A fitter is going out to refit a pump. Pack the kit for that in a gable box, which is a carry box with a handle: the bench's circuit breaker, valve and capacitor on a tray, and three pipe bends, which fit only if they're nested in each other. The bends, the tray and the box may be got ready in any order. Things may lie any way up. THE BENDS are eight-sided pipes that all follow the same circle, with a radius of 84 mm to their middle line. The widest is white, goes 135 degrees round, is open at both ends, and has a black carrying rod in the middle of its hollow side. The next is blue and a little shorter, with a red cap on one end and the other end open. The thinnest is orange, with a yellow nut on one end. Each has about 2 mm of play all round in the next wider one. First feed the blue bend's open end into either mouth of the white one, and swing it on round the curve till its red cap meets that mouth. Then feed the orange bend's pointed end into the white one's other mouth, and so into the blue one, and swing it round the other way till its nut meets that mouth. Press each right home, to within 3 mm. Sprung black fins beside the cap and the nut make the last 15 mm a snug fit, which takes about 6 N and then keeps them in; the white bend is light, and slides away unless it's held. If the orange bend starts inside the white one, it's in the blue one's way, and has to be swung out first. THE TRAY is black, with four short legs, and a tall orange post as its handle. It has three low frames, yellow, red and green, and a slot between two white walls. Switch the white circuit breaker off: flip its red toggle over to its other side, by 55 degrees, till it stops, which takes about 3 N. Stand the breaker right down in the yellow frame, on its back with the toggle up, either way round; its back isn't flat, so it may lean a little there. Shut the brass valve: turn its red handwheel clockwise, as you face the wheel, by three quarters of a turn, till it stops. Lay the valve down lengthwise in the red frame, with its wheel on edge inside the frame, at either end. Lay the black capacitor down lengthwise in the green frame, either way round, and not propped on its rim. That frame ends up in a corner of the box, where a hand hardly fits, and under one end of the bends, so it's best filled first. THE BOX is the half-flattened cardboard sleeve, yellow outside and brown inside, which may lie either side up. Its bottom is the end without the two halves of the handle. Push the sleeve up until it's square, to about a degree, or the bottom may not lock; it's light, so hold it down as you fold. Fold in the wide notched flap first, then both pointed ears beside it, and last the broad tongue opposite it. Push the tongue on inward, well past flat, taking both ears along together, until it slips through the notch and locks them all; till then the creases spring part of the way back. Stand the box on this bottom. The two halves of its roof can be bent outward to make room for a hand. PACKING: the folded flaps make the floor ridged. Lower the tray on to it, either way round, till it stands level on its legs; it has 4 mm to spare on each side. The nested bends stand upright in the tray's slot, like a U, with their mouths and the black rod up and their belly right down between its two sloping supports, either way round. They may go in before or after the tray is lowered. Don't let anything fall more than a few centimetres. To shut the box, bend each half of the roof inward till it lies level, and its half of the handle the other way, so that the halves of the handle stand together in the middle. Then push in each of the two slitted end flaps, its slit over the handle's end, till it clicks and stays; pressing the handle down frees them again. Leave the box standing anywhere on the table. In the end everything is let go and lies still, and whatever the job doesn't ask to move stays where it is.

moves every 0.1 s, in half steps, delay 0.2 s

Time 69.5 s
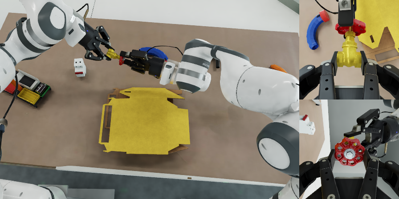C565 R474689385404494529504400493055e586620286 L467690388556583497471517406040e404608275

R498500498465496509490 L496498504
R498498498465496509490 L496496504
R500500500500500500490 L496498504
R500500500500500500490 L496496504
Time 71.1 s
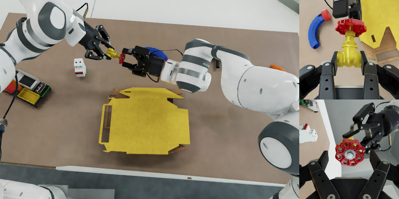C565 R475689385405495529509401511079e587620286 L466689389556583499472517406040e404608275

L498502496
L498502496
L498504496
R529502492 L498502496
R557504484 L498502496
R557502480 L500502496
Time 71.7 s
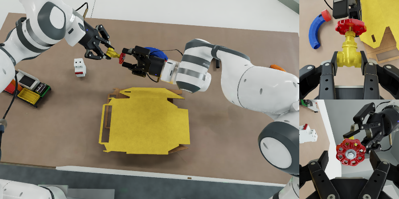C565 R475689385405495529509401511078e587620286 L466689389556583499472518406040e404608274

R562494473512498495500
R562486469523496488500
R550482468535494481500
R542482469542494477500
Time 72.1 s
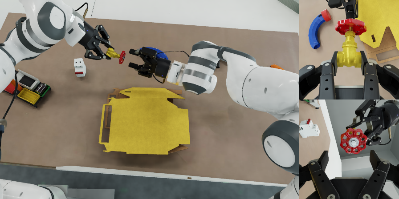C565 R482691386405495532508401509078e589619285 L466689389556583499472518406040e404608274

R530484472540492477500 L470500502498502500490
R522486472539492479500 L438498509496502498490
R520490476535492479500 L413498513
R516494479525494484500 L425496514
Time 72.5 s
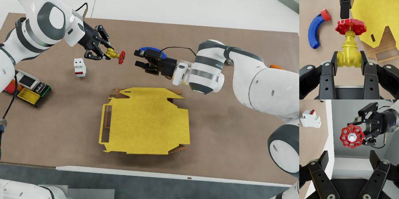C565 R487690385405498531499401490078e591617282 L465690388556583498471517406040e404608275

R517494481525494482500 L425492516496502498490
R517496481527494482500 L427492518496504498490
R519494481529494480500 L417490520494504498490
R517494481523494482500 L432494523
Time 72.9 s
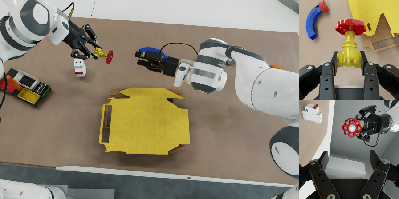C565 R489689385405500530493403476078e591616281 L453690389557582497471516406040e402608275

R517494481523494482500 L428498526494504500490
R517492481527494480500 L422504530494504500490
R517492481531494480500 L412508535494506502490
R515494481523494482500 L426512534494506502490
